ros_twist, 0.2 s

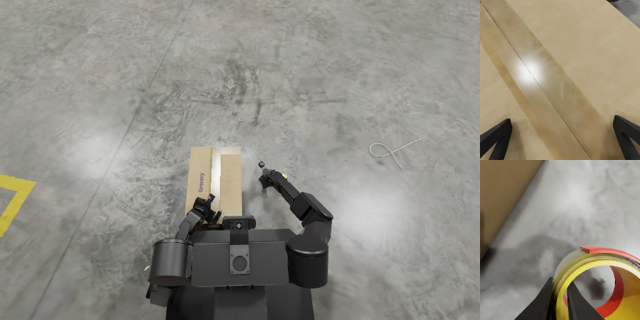R 509 -149 108, 39 25 -89, 53 -85 -1, 13. L 325 133 188, 54 -37 -75, -58 -81 -1, 99. Camera -89 4 1489, 46 -1 -89, -2 -100 0

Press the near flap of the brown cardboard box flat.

right_twist: {linear: {x: 0.001, y: 0.004, z: 0.080}, angular: {x: 0.00, y: -0.06, z: 0.14}}
right_gripper: {position: 0.000}
left_twist: {linear: {x: 0.006, y: 0.014, z: 0.082}, angular: {x: 0.01, y: -0.03, z: 0.01}}
left_gripper: {position: 0.099}
